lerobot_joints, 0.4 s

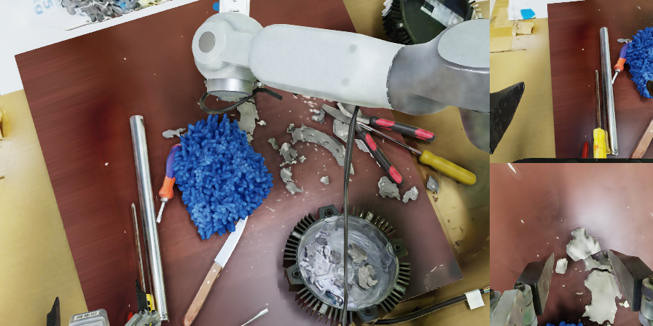R joints -6 82 -66 42 137 -12 52, 579 -85 33, 22 -10 -97, -42 -91 0, 50. L joints 114 -74 -30 -123 -10 14 -2, 308 213 209, 82 -12 -57, -15 -99 -1, 101. Camera 121 82 1194, 27 -11 -96, -37 -93 0
{"right_j1.pos": -6.3, "right_j2.pos": 82.4, "right_j3.pos": -66.2, "right_j4.pos": 42.2, "right_j5.pos": 136.9, "right_j6.pos": -11.7, "right_j7.pos": 52.0, "right_grip.pos": 49, "left_j1.pos": 114.2, "left_j2.pos": -73.8, "left_j3.pos": -29.9, "left_j4.pos": -122.8, "left_j5.pos": -9.9, "left_j6.pos": 14.1, "left_j7.pos": -1.6, "left_grip.pos": 100}

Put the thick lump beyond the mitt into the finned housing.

{"right_j1.pos": -7.4, "right_j2.pos": 84.8, "right_j3.pos": -66.8, "right_j4.pos": 36.4, "right_j5.pos": 136.2, "right_j6.pos": -13.2, "right_j7.pos": 49.3, "right_grip.pos": 46, "left_j1.pos": 114.2, "left_j2.pos": -73.8, "left_j3.pos": -29.9, "left_j4.pos": -122.8, "left_j5.pos": -9.9, "left_j6.pos": 14.1, "left_j7.pos": -1.6, "left_grip.pos": 100}
